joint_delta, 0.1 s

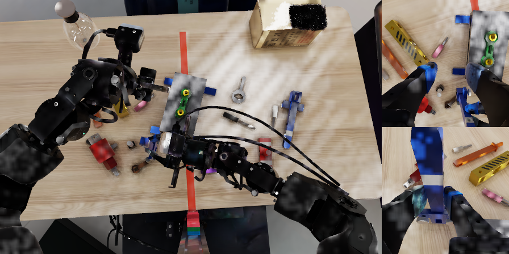R joints 27 24 -70 76 24 20 5, 255 91 124, 25 90 -36, 96 -26 2, 18. L joints -62 -34 64 86 -62 29 73, 385 100 207, 38 -11 -92, -27 -96 1, 34. Camera 154 1 750, 22 -2 -98, -5 -100 1

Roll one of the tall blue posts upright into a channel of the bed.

R500482509462479513522482 L500500500500500500500499
